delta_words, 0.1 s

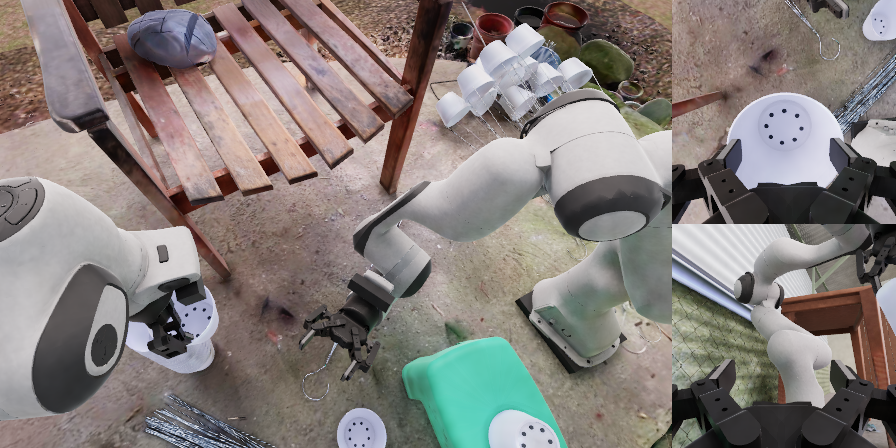R -21 690 101, -51 -49 -71, -82 2 58, 85. L -234 557 151, 3 100 5, 36 3 -93, 79. Camera 969, 0 88 48, 100 0 0

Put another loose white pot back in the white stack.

R right 0 tipaway 0 open 1 L left 49 down 5 away 7 tipnear 2 cw 1 open 1
